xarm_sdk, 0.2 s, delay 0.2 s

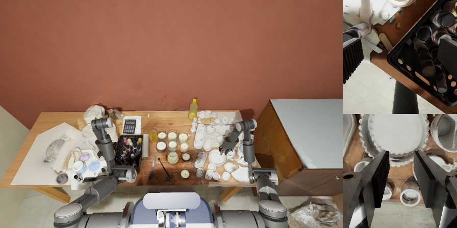R 467 -379 137, -1 4 -100, 3 -100 -4, 27. L 450 410 172, -7 0 -100, 65 -76 -5, 74. Camera -68 1 1277, 62 -1 -79, -2 -100 0
right.set_servo_cartesian([467.0, -379.3, 137.4, -177.8, 0.5, 1.5])
right.set_gripper_position(304)
left.set_servo_cartesian([449.7, 410.2, 172.2, -177.4, 3.4, 40.6])
left.set_gripper_position(836)

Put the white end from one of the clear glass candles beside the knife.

right.set_servo_cartesian([512.2, -272.3, 155.0, -169.9, -4.7, 15.3])
right.set_gripper_position(296)
left.set_servo_cartesian([451.6, 411.2, 173.1, -177.3, 3.2, 40.7])
